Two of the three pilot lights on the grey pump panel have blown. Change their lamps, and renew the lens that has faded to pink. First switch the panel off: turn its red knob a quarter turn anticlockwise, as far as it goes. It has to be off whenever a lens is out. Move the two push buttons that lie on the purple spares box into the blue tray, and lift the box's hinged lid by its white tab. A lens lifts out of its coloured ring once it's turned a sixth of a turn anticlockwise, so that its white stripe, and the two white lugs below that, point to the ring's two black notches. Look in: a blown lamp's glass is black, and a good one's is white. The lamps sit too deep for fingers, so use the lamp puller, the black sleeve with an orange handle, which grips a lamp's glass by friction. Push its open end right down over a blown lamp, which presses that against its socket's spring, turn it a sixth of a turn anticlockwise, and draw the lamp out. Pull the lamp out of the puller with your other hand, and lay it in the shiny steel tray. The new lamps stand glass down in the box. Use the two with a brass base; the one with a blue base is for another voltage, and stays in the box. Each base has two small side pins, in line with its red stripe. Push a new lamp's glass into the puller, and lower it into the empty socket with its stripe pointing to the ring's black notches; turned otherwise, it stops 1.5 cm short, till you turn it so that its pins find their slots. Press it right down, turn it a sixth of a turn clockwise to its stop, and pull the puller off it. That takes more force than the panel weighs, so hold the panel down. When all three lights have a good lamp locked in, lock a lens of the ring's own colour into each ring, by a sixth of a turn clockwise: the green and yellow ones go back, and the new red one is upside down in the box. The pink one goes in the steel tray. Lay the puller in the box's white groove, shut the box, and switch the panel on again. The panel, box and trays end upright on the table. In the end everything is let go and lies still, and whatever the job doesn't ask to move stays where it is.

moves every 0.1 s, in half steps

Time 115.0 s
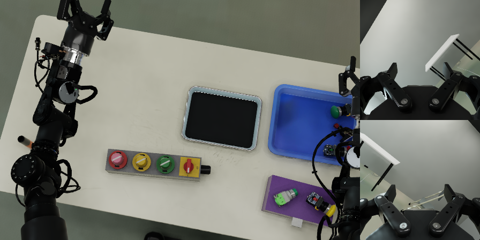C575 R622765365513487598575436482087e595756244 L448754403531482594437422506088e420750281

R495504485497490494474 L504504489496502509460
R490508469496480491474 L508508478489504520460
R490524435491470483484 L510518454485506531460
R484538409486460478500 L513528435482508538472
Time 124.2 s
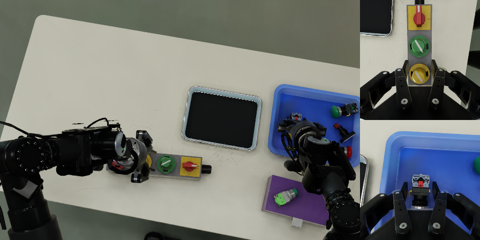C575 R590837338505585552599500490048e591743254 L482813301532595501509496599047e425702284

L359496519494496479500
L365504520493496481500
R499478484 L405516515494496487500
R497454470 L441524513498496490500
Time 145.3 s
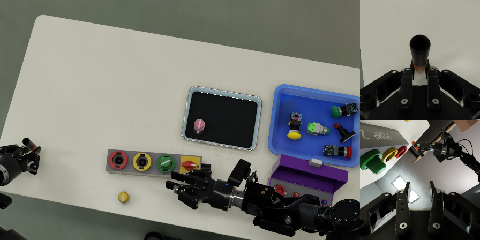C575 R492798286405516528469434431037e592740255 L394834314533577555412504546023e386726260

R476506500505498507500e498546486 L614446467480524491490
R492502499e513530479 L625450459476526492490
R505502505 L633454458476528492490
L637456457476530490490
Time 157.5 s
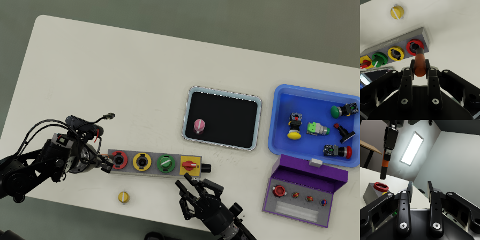C575 R501798287433481571570452553030e583782201 L448801302518597515586492450023e387717261

L520498511498560521490e540492554
L524498510497560519490e551468556
L526496512497558519490
L528496511497558517490
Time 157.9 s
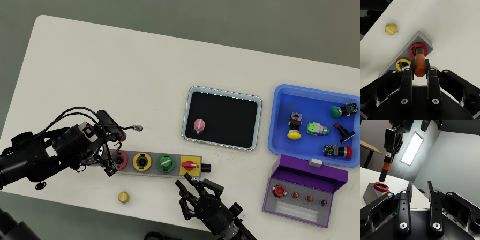C575 R501798287433481571570452553030e583782201 L452802302509599505558499418023e398712272

L526496512497556515490
L524500508494552513490
L515504503496540511490
L508508501495528507490e548472516
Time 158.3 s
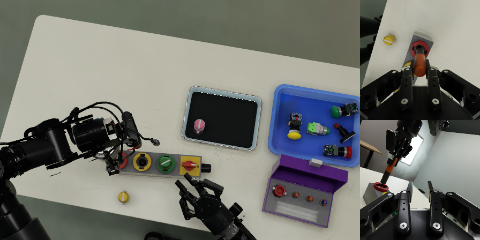C575 R501798287433481571570452553030e583782201 L455803303501600500527500404023e409705279

L506504499496514503490e532476508
L501496506
hold
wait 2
L502506502
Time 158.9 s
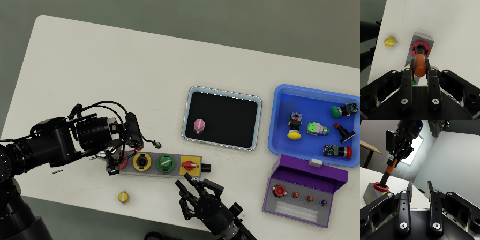C575 R501798287433481571570452553030e583782201 L456803304500600500523500403023e412703280

L505512503
L504516499
L502518498e525486506
L502518498e532480507
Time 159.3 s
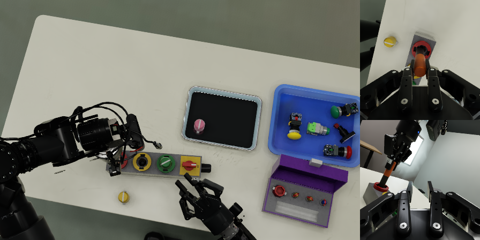C575 R501798287433481571570452553030e583782201 L456807303501600499524499403023e414702280

L499512506
L501514504
L500518500
L500518498e524494508
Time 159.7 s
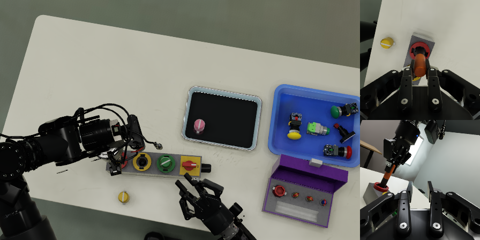C575 R501798287433481571570452553030e583782201 L456810304500600500523500403023e417702282

L502518498e528490507
L502514502
L500516502
L500518500
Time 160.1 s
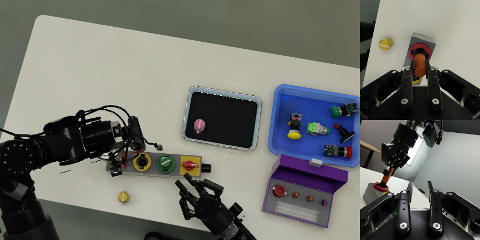C575 R501798287433481571570452553030e583782201 L456813304500600500523500403023e421702283

L500518500
L500518498e518504507
L500520498e519502507
L500516500
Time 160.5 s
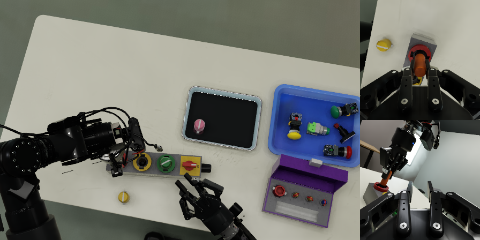C575 R501798287433481571570452553030e583782201 L456816304500600500523500403023e423702284

L500514500
L500508500
L500504500
L500504498
L500504498
L500504500
L500500500
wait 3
L500502500
L500504500
L500504500500488500490
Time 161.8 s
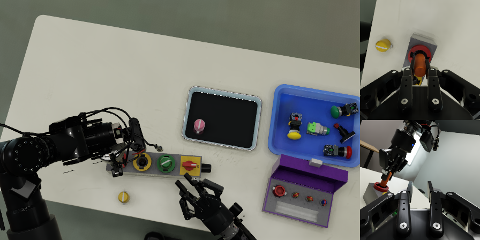C575 R501798287433481571570452553030e583782201 L456817304500600500525500403023e423703284

L500504500500476500490
L498504500500462500490
L498504500500450500490
L498504500500446500490
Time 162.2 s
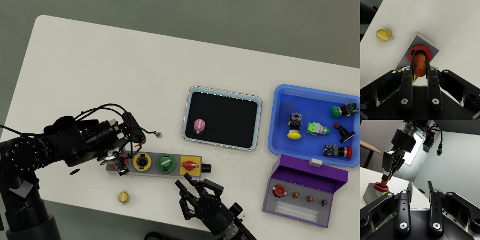C575 R501798287433481571570452553030e583782201 L456817304500600500549500413023e422704284

L498504500500448500490
L498504500500448500490e506496501
L498504500500446500490e508494501
L498504498500448500490
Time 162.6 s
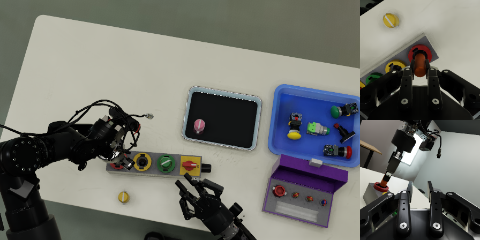C575 R501798287433481571570452553030e583782201 L456817304500600500582499443023e422704284

L500504498500448500490
L500504498500448500490
L500504498500450500490
L500504498500462500490e525486502
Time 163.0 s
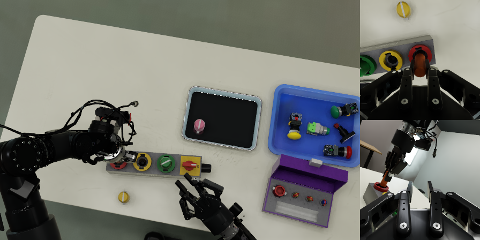C575 R501798287433481571570452553030e583782201 L456817304501600500597499478023e423703284

L500504498500474500490e531482501
L500502498500490502490
L500504498
L500476498
